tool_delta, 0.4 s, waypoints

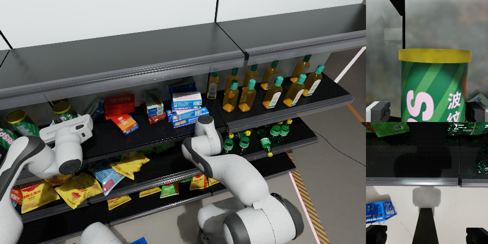R 94 937 588, 0 100 0, 97 0 26, 78. L -519 648 588, -44 9 90, 90 -2 44, 78. Camera 1248, 0 75 66, 100 1 0

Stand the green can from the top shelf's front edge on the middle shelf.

L504505514501500502500
